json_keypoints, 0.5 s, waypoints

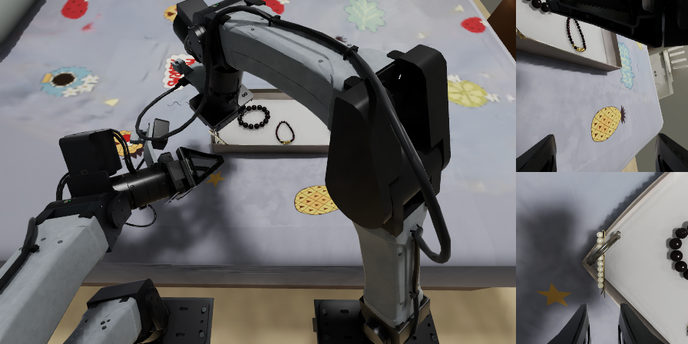R 363 94 129, 18 18 -97, 72 -69 1, 21. L 248 103 141, 53 -77 -35, -15 -49 86, 64. Camera -3 10 564, 50 1 -87, 1 -100 0
{"right": {"points": [340.7, 72.6, 245.1, 347.6, 108.7, 129.0, 377.5, 80.1, 129.3]}, "left": {"points": [184.0, 195.8, 182.8, 241.7, 82.7, 176.8, 254.4, 124.0, 105.0]}}

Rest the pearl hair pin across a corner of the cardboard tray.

{"done": true}
